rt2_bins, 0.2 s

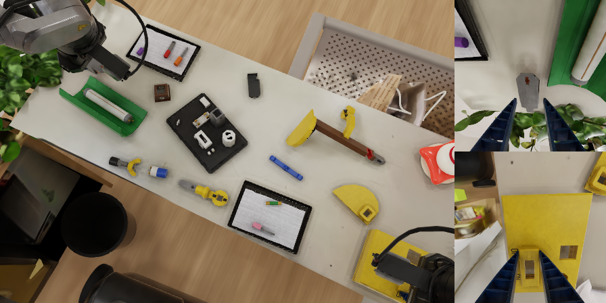R 295 -500 63, 0 0 -100, 100 -8 0, 28. L 526 304 50, 14 24 -96, -98 17 -10, 39. Camera 228 -157 758, 27 10 -96, 35 -94 0

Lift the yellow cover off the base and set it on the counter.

0 128 128 127 128 128 128 255 128 128 128 128 128 128 160
